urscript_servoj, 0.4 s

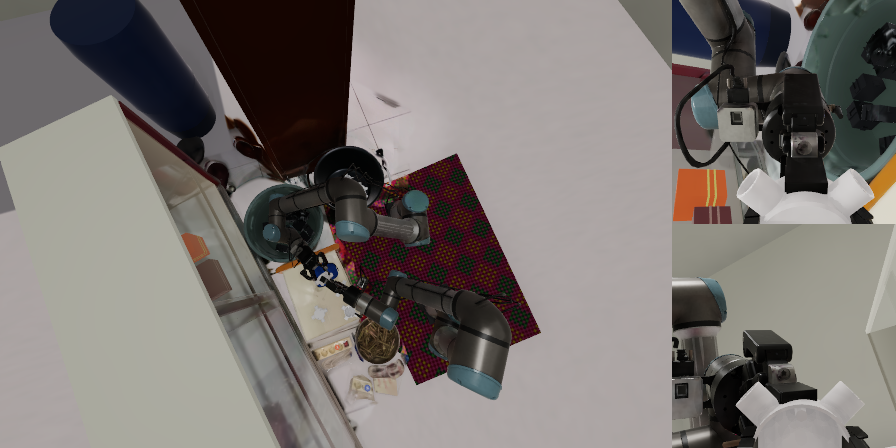R joints 75 -41 75 -6 -42 -8, 512 -44 432, -37 88 32, 86 45 -24, 52. L joints 51 -75 138 -222 -98 -95, 505 -35 437, 64 -68 -36, -33 17 -93, 52. Camera 450 -31 1459, -6 -21 -98, -95 30 -1
servoj([1.3062, -0.7167, 1.3165, -0.1020, -0.7261, -0.1332]) # right
rq_move(104) # right
servoj([0.8899, -1.3091, 2.4063, -3.8755, -1.7018, -1.6503]) # left
rq_move(105) # left

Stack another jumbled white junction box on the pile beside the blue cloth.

servoj([1.3063, -0.7167, 1.3166, -0.1003, -0.7261, -0.1343]) # right
rq_move(222) # right
servoj([0.8899, -1.3102, 2.4063, -3.8743, -1.7018, -1.6507]) # left
rq_move(33) # left
